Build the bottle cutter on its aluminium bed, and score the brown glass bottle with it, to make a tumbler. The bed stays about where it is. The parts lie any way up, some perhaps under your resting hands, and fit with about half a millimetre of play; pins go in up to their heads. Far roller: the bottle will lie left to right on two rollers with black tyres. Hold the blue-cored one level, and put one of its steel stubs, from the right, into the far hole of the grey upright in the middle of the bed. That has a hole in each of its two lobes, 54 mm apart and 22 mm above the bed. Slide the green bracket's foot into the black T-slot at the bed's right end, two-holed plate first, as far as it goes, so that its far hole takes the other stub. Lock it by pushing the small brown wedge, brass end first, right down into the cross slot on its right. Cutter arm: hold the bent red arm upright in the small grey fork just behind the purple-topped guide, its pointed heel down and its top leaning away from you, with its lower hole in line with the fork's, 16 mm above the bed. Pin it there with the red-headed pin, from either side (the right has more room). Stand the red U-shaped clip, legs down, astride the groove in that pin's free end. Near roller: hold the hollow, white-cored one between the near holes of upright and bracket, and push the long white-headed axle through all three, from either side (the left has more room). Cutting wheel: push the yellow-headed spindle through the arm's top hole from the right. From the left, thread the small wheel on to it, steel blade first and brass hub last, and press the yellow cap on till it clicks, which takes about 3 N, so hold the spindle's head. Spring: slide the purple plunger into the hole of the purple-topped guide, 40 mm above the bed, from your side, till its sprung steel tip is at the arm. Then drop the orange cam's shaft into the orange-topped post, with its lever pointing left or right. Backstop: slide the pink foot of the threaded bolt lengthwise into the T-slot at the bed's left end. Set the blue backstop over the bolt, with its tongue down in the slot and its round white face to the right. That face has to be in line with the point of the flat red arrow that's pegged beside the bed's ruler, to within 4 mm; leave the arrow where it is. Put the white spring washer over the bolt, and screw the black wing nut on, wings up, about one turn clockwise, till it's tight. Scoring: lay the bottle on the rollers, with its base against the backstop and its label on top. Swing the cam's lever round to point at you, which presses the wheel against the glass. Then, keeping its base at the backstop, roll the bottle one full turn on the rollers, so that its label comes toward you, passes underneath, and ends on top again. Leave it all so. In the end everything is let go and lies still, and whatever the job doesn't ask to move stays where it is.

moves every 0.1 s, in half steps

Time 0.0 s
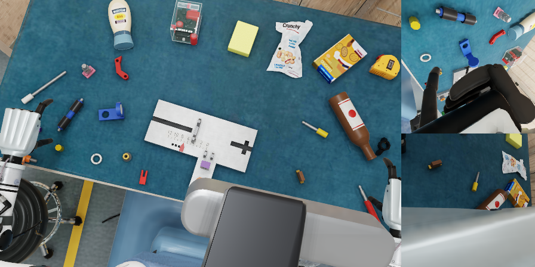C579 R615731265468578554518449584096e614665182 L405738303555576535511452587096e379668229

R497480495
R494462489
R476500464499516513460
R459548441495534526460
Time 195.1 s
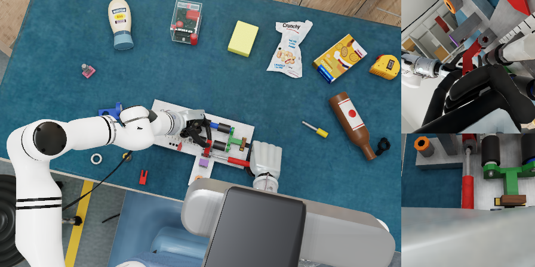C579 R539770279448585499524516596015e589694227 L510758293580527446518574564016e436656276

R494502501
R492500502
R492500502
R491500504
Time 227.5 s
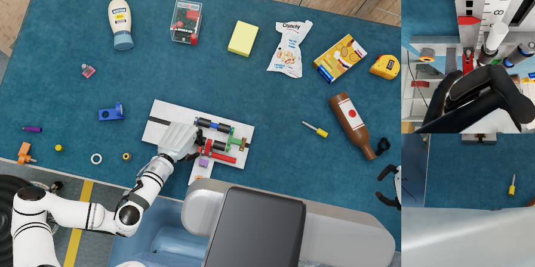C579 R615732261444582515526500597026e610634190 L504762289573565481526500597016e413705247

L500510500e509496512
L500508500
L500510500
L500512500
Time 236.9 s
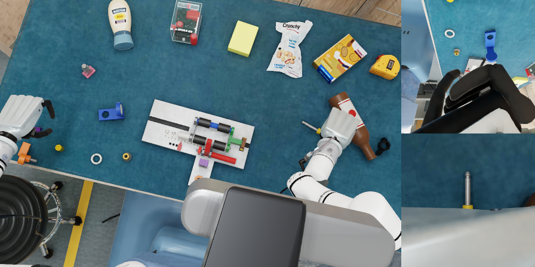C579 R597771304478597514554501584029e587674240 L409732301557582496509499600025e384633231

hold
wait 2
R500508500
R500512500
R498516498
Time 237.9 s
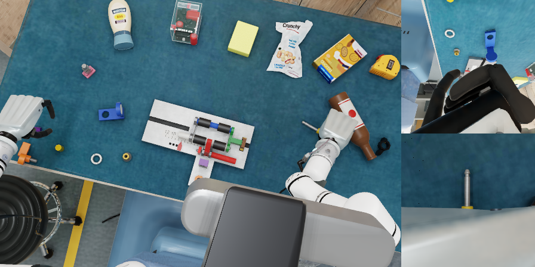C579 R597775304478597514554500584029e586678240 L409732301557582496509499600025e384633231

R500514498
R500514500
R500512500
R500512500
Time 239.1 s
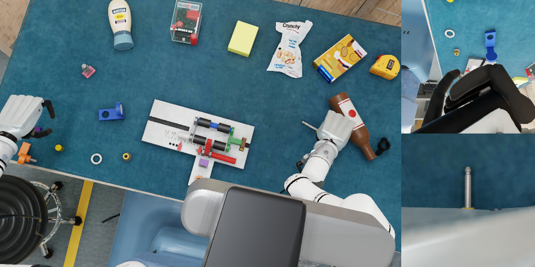C579 R597778304478597514553500585015e585680239 L409732301557582496509499600025e384633231

R500500500500500500489
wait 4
R500474500
R500448500
R493412504500498502490
R484394501498494502490
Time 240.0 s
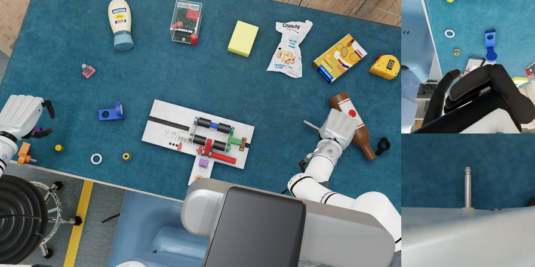C579 R596768302477597512552503585015e588671240 L409732301557582496509499600025e384633231

R454402494495492505490
R430420487493490508490
R417454483493488508490
R427476485495490505490
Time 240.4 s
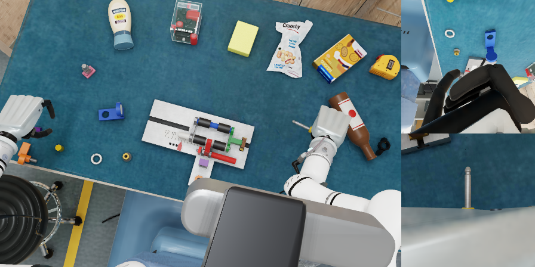C579 R583755299472596506547509588015e588657242 L409732301557582496509499600025e384633231

R429488483493490506490
R427492485493490508490
R425494485493490508490
R427496485493490506490
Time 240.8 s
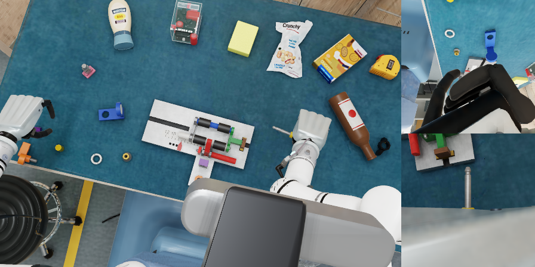C579 R569754296467595499540515590015e584655244 L409732301557582496509499600026e384633231

R425498483493488506490
R424498482495490507490
R424498482495490507490
R424498482493490506490
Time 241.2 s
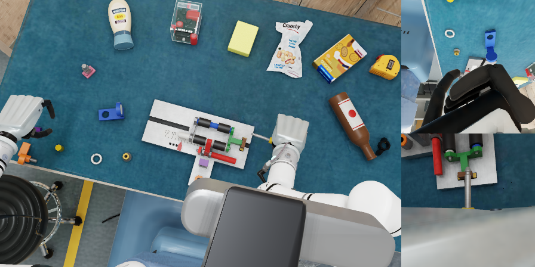C579 R555754292464593492534521592015e579656247 L409732301557582496509499600026e384633231

R424498482493490506490
R425498483495492505490
R431502484497492503490
R440502486497494503490
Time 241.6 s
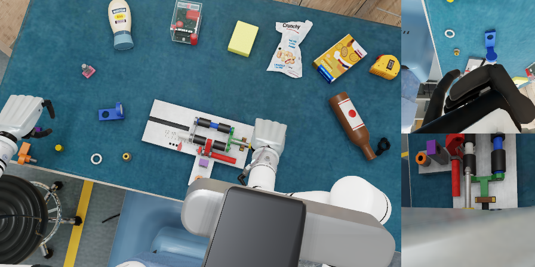C579 R541754288461591487528525593015e572657250 L409732301557582496509499600026e384633231

R450502488
R459502492498498502490
R475502497
R488508501
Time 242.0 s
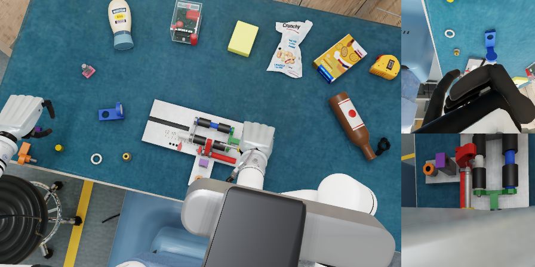C579 R534755287460591485527527593015e567658251 L409732301557582496509499600026e384633231

R490514500
R490516500
R492512502
R492510502
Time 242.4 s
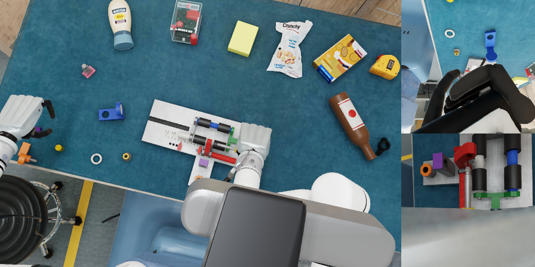C579 R533758287460590485527527593015e566661252 L409732301557582496509499600026e384633231

R488506503
R485502505
R489498506
R493498504
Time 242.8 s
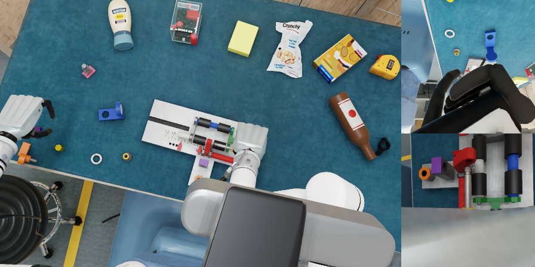C579 R531759287460591485527527593015e564662252 L409732301557582496509499600026e384633231

hold
hold
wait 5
R498498500500498500490
R496496499
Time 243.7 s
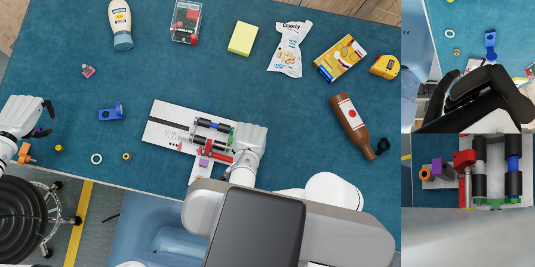C579 R530759287460591485526527593015e563662252 L409732301557582496509499600026e384633231

R492496500
R492498502
R493500504
R492500502
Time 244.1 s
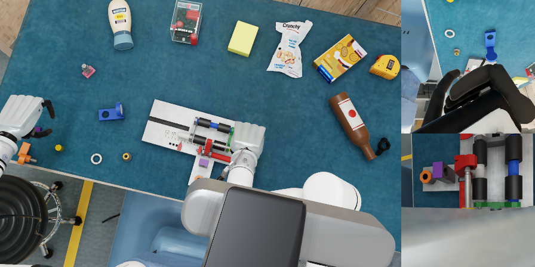C579 R529758288460591485526526593015e562662252 L409732301557582496509499600026e384633231

R492500502
R492500502
R490500502
R488500503
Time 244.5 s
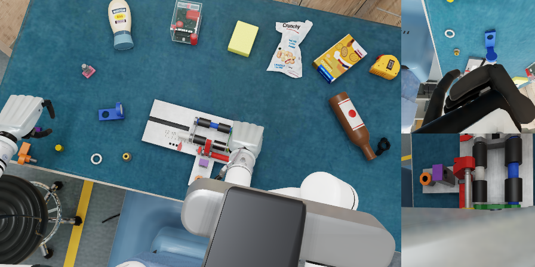C579 R528758288461591485526527593015e561662252 L409732301557582496509499600026e384633231

R492500502
R494498501
R496498501
R496498501
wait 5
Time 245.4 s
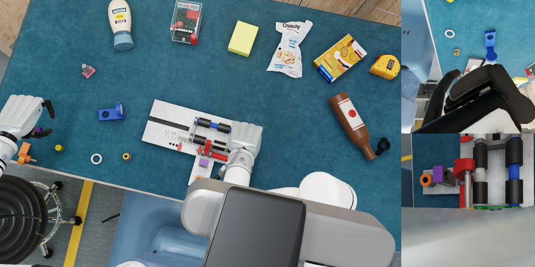C579 R527758288461591485526527593015e561662253 L409732301557582496509499600026e384633231

hold
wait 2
R496500501
R492498502
R488498503
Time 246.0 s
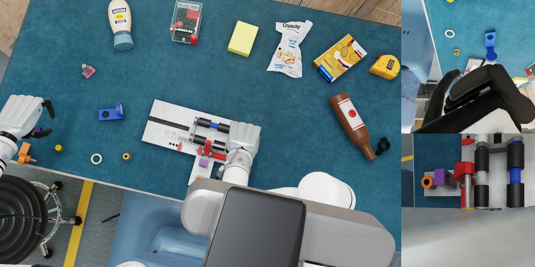C579 R526758288460590485525527593015e560662253 L409732301557582496509499600026e384633231

R487500505
R491500506
R491500506
R489500504
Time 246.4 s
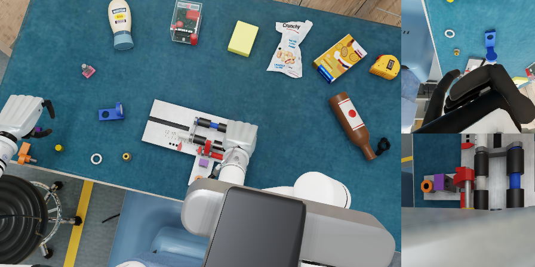C579 R524758289460591485526527593015e558662253 L409732301557582496509499600026e384633231

R489500504
R491500504
R491500504
R491498504
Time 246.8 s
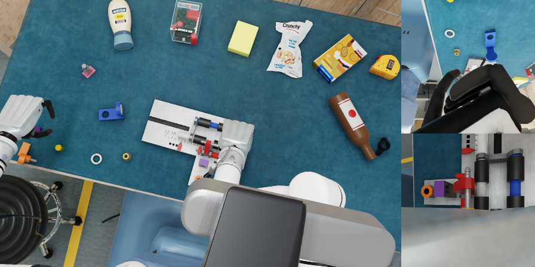C579 R521758289460590485525527593015e556663253 L409732301557582496509499600026e384633231

R491500504
R489500506
R491500504
R491500504
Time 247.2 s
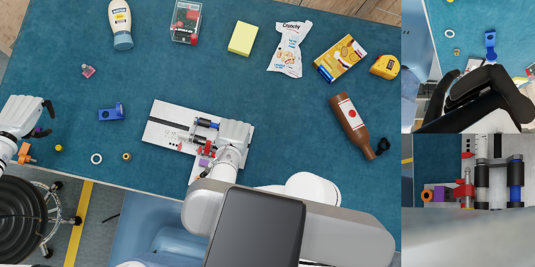C579 R519758290460590485525527593015e554663253 L409732301557582496509499600026e384633231

R489500504
R493500504
R491500504
R489500504
